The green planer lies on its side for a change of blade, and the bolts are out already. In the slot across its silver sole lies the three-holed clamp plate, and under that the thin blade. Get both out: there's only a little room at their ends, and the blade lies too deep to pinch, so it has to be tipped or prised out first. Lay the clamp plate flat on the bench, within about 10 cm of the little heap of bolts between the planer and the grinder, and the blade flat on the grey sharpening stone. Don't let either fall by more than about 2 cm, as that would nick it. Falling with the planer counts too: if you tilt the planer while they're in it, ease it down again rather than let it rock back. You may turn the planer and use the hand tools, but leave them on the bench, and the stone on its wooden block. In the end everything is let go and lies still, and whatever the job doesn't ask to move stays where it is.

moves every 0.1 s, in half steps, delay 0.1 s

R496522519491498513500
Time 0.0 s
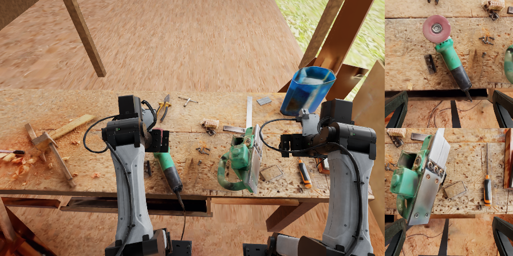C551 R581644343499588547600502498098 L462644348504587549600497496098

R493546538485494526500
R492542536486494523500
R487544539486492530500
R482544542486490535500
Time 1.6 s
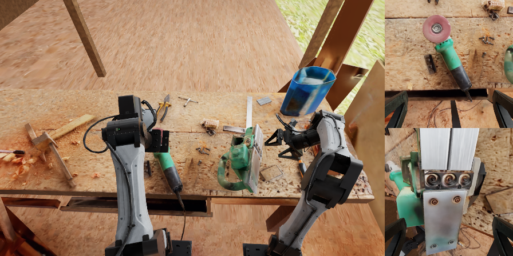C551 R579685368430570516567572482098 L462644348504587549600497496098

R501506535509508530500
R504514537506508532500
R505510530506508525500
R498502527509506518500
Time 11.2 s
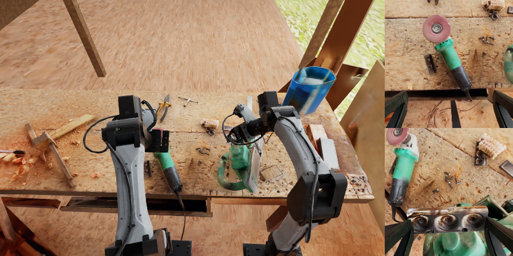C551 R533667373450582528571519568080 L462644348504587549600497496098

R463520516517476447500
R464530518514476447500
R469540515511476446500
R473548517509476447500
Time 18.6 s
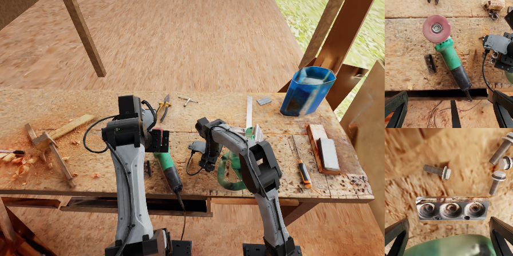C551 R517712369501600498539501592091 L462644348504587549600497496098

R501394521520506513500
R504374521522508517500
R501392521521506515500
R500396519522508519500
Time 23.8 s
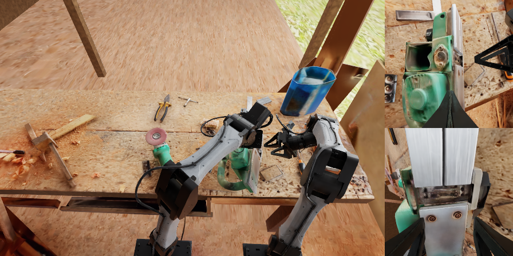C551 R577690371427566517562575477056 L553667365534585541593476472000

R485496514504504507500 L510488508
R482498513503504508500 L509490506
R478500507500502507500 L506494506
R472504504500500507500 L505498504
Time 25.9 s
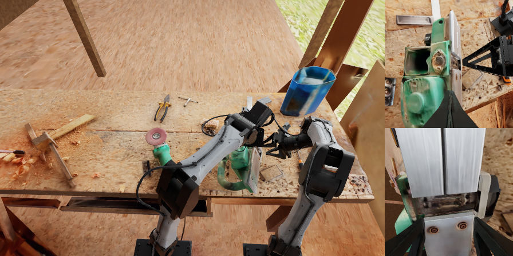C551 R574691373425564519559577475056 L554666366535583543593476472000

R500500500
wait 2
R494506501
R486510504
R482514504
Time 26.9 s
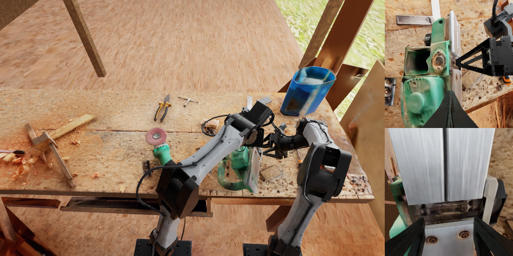C551 R570694374426564519560577477056 L554666366535583543593476472000

R485508502
R489504502
R494500499
R498498501
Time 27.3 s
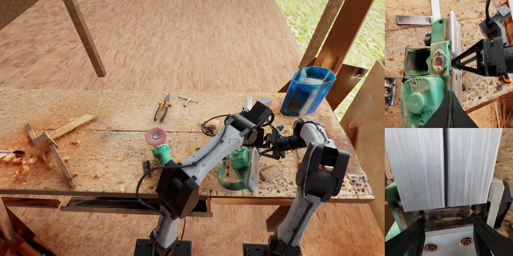C551 R569695375426564518560576476056 L554666366535583543593476472000

hold
hold
R500500500501500502530
R500500500501500502530
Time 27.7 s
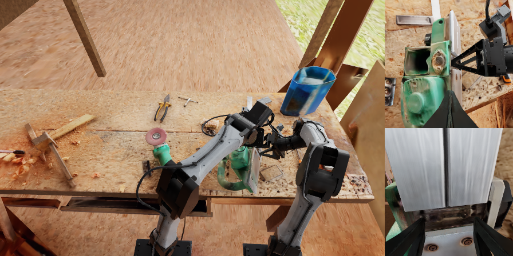C551 R569695375425564519560576476071 L554666366535583543593476472000

R500500500500500500514
R495494503
R495494503
R495494503
R497494502
R497494502
R493496504
R490498504
R489500505
R486502504
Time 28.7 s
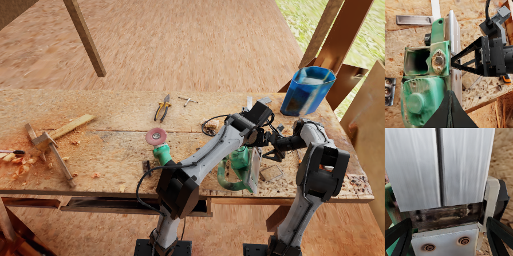C551 R569696375426565519560576475085 L554666366535583543593476472000

R485502502
R487500501
R487498499
R487498499
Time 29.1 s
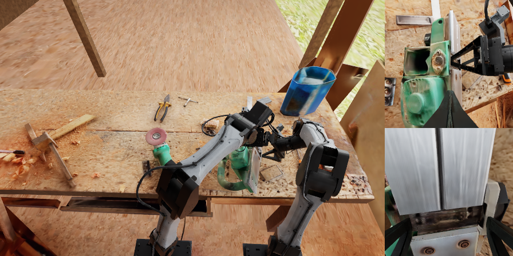C551 R569696375426565519560576475085 L554666366535583543593476472000

R487498499
R487498499
R487498499
R488498500
R490498499
R490496495
R489496493
R489494490501498502493
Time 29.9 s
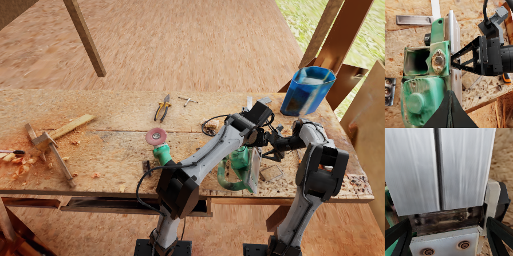C551 R568696375426565519560576475083 L554666366535583543593476472000

R490492487501498502493
R493496488
R496498490
R497498492
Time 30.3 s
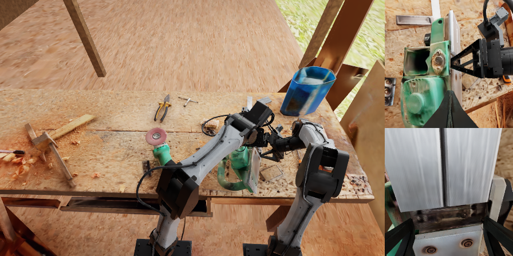C551 R568696374426564519560576475078 L554666366535583543593476472000

R496498493
R497498495
R497498495
R498498497
hold
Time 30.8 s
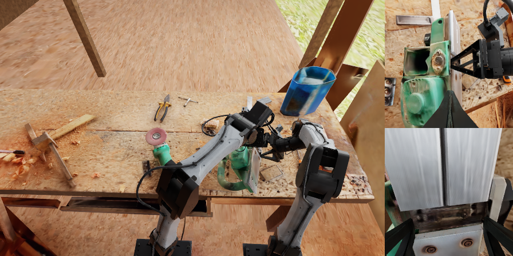C551 R568696374426564519560576475078 L554666366535583543593476472000

R497496495501498502461
R495494496501498502461
R511504491497498495481
R526520486492500491500
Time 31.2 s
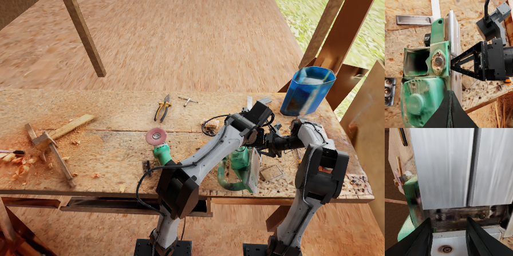C551 R564692375423560521556580479039 L554666366535583543593476472000

R531518485494500490500
R537516484494500490500
R535516485493500488500
R533518489494500487500
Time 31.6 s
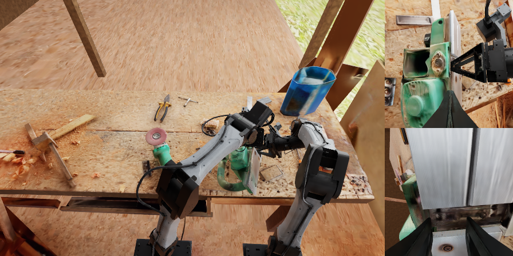C551 R564691373422559520555581480039 L554666366535583543593476472000

R533520493494502487500
R533520493494502487500
R533520493494502487500
R533520493494502487500
R532520494494502487500
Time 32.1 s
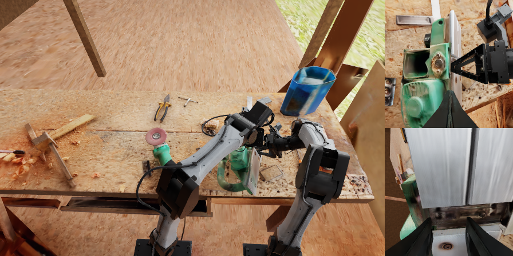C551 R564691373421559520555581480039 L554666366535583543593476472000

R532522494494502487500
R527522495494502487500
R525522494494500487500
R525522494494500487500
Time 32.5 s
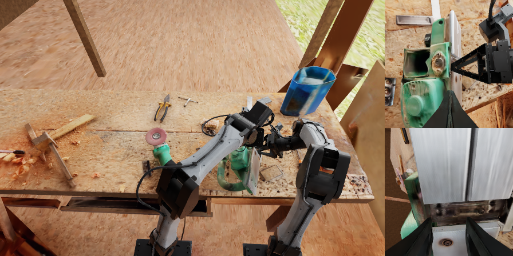C551 R566691373422559520555581479039 L554666366535583543593476472000

R523522495495500489500
R516522495495500489500
R504516500497498495500
R499510503
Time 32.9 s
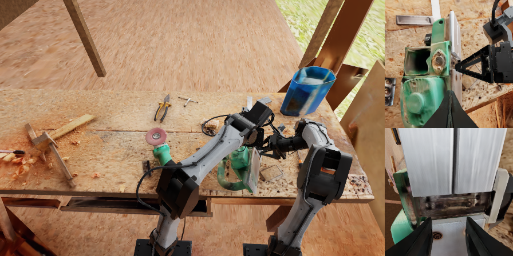C551 R569693372426565519561576477039 L554666366535583543593476472000

R496506505
R496504505
R496502505
R496502505
R498500504
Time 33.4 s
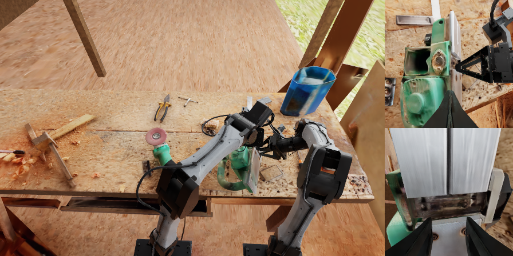C551 R569694372426564518560576477039 L554666366535583543593476472000

R497498502
R498498504
R497498502
R497498502
R497496502
R498496501
R500500504500500500516
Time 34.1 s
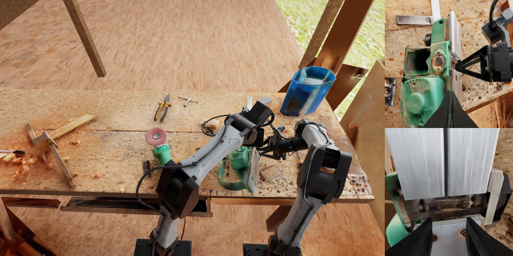C551 R569694372425564518560577476043 L554666366535583543593476472000

R504504510502500499516
R506504510502500499508
R499502510
R495498510
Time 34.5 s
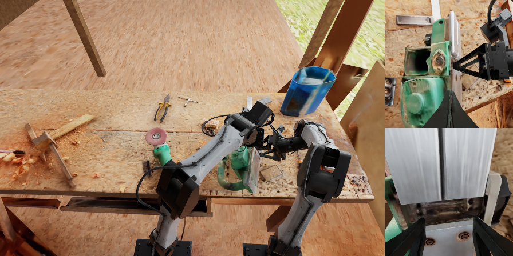C551 R569695373425564518559577476054 L554666366535583543593476472000

R492494510
R495494508
R501494506
R501494506
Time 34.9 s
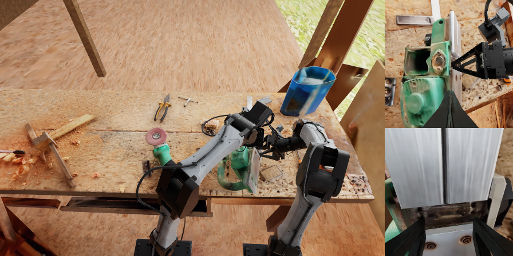C551 R568695373425564518560577476054 L554666366535583543593476472000

R501494506
R502496503
R501496502
hold
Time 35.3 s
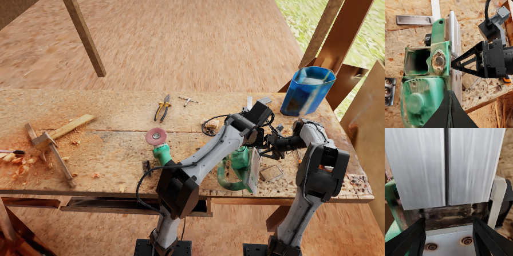C551 R568695374425564518560577476054 L554666366535583543593476472000

hold
R503498501500500500525
R503496501500500500525
R502498499500500500516
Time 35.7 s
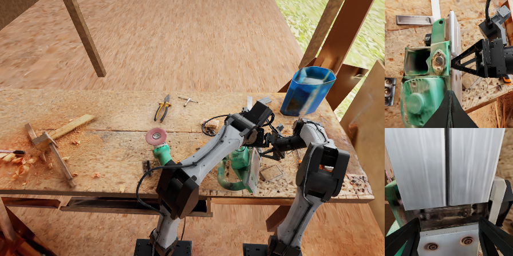C551 R569695374426565518561576476080 L554666366535583543593476472000

R500496500501500502505
R496496500
R494496501
R491498501
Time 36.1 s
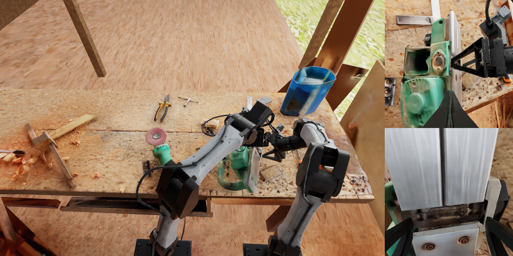C551 R569695374427565518561575476083 L554666366535583543593476472000

R489500502
R487500501
R485502502
R484502501
R483502499
R483502496
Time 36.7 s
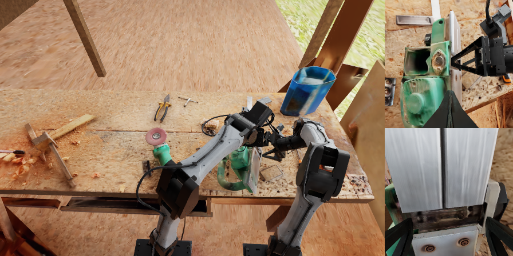C551 R569695375427566519561575477083 L554666366535583543593476472000

R483502496
R483502496
R483502496
R483500496
R484500493
R485500495
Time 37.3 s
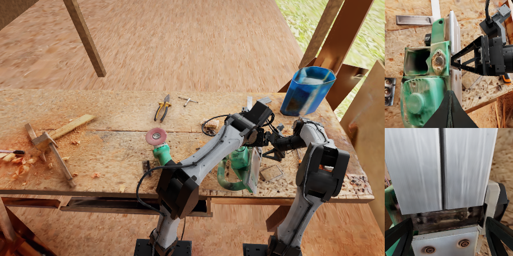C551 R569696375427565519561575476083 L554666366535583543593476472000

R485498495
R487498494
R488498496
R492496498
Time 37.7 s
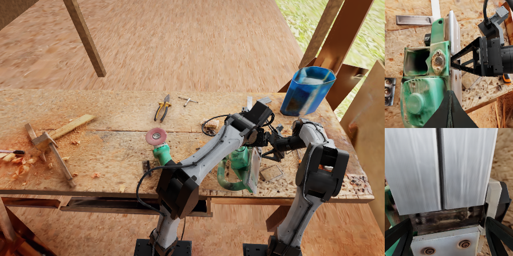C551 R568696375426565519560576475083 L554666366535583543593476472000

R494496499
R494496499
R496494500501498502460
R497490502501498502460
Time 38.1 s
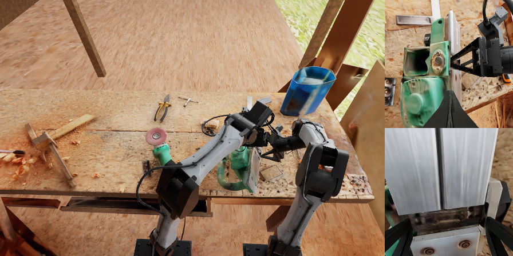C551 R566694375423561520557579477054 L554666366535583543593476472000

R508500502500500496477
R520514497497500488494
R521514496496500486500
R521516496496500486500
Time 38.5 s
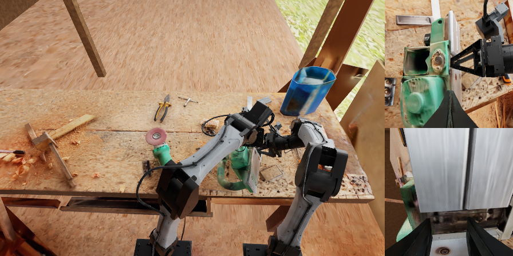C551 R565693376422559520555581478040 L554666366535583543593476472000

R521516496496500486500
R521518496496500486500
R521516496496500486500
R521516496496500486500
R520516497497500488500
R520516497497500488500
R520516497496502490500
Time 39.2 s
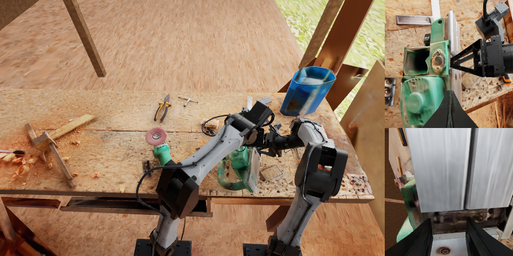C551 R565693376422560520556580478039 L554666366535583543593476472000

R517514497496502490500
R514514496497502492500
R514514496497502492500
R517512494496502493500
R521510492496502493500
R525508491497500492500
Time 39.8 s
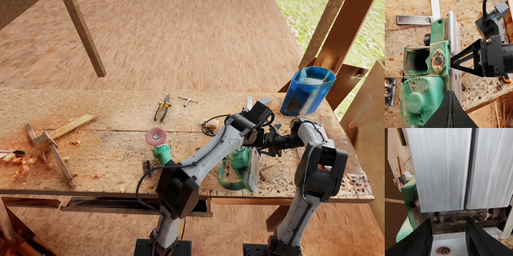C551 R565693376423560519557580479039 L554666366535583543593476472000

R529506489497502492500
R528508492499502494500
R527508495497504495500
R526510496497504495500
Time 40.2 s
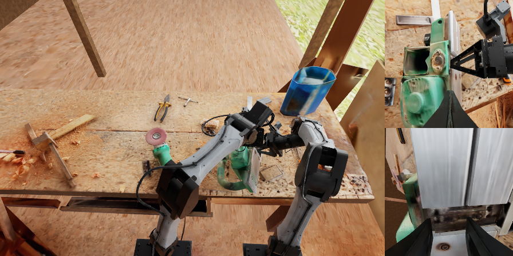C551 R566692375423561518558579480039 L554666366535583543593476472000

R524510497497504495500
R523512495497506495500
R521512496495506496500
R520512494495504496500
R518512496495504496500
R520512497495504496500
R518512496497504495500
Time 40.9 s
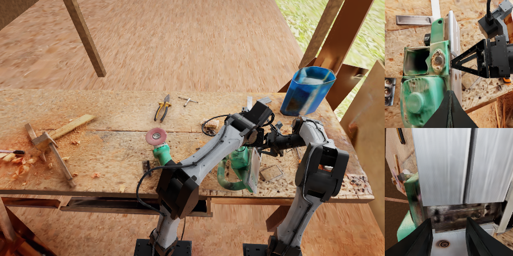C551 R566692375423561519558579480039 L554666366535583543593476472000

R518514496497504495500
R517514497495504496500
R516514495495504496500
R520512494497504495500
R525512494495504496500
R528512492496504498500
R531512493498504501500
R531514493499504506500 L507508503498496501500
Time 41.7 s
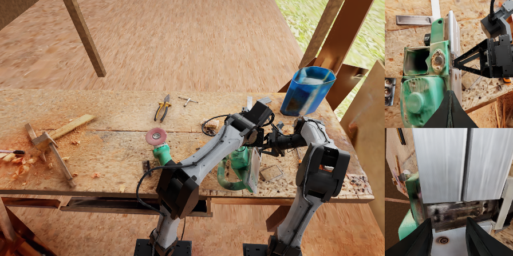C551 R568691374423561519557579479039 L554666366535583543593476472000

R528516492502502511500 L513516506496494500500
R525518494502502515500 L520524509491490501500
R521520496503500520500 L522530510489488502500
R520522497504500521500 L524530511489486502500
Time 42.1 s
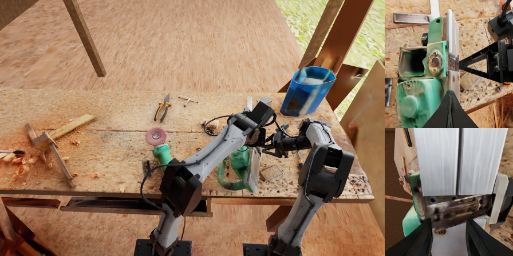C551 R571690373418553522549585480039 L558669367533585541594475476000

R520522497507500522500 L524528511491484501500
R518520496508502524500 L522526512491484501500
R517520497509502525500 L520526513491484501500
R513520499506500517500 L518528514491482501500
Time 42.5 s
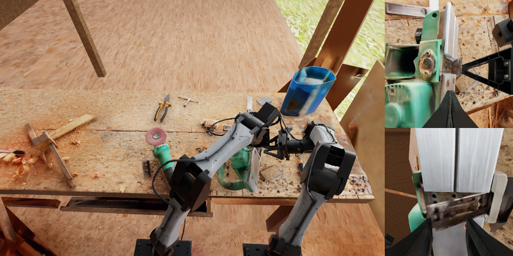C551 R574690373412541525537591482039 L562674369531587538595473483000

R507520500505498508500 L517530513491482501500
R504520502 L510522508494486501500
R503520501 L507520507495486503500
R503520501 L505516508495488503500
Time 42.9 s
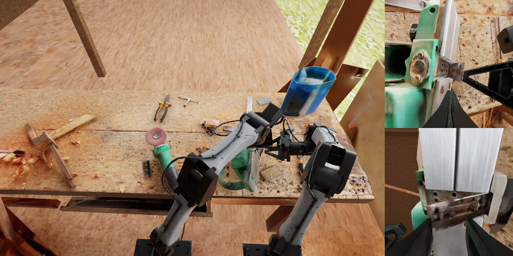C551 R574690373411538525536592485039 L565677370529589536596472490000

R503520501 L506518510495488503500
R503520501 L503516508496490505500
R503520501 L501516506496490505500
R503520501 L504516507495490503500
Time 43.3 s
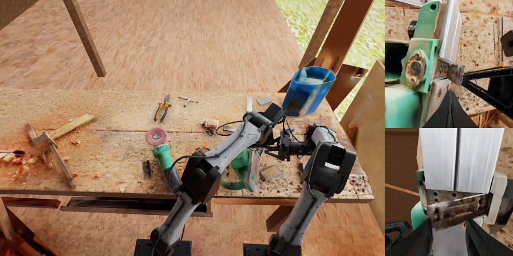C551 R574690373411538525536592485039 L566679370528590534596473494000

R503520501 L504518507495490503500
R503520501 L504520507495490503500
R503520501 L500516504498492504500
R503520501 L499510503499494503500
